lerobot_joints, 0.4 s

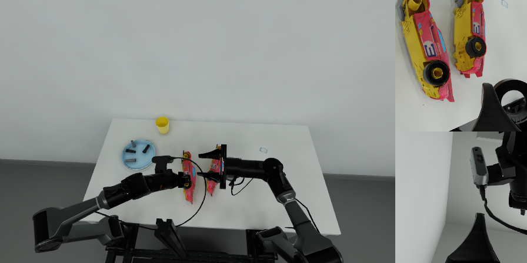R joints 19 65 -53 87 68 75, 169 -34 395, 4 100 -7, -99 3 -15, 54. L joints -60 64 -57 9 43 -63, 176 36 264, 43 -54 -72, -18 -84 52, 37. Camera -134 -39 1023, 57 3 -82, 5 -100 -1
{"right_j1.pos": 18.7, "right_j2.pos": 65.1, "right_j3.pos": -52.9, "right_j4.pos": 87.3, "right_j5.pos": 68.2, "right_j6.pos": 75.0, "right_grip.pos": 54, "left_j1.pos": -60.0, "left_j2.pos": 64.0, "left_j3.pos": -57.1, "left_j4.pos": 8.9, "left_j5.pos": 43.1, "left_j6.pos": -62.5, "left_grip.pos": 37}

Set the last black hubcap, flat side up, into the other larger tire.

{"right_j1.pos": 18.7, "right_j2.pos": 65.1, "right_j3.pos": -52.9, "right_j4.pos": 87.3, "right_j5.pos": 68.2, "right_j6.pos": 75.0, "right_grip.pos": 55, "left_j1.pos": -74.9, "left_j2.pos": 75.0, "left_j3.pos": -56.8, "left_j4.pos": 35.4, "left_j5.pos": 55.0, "left_j6.pos": -86.6, "left_grip.pos": 25}
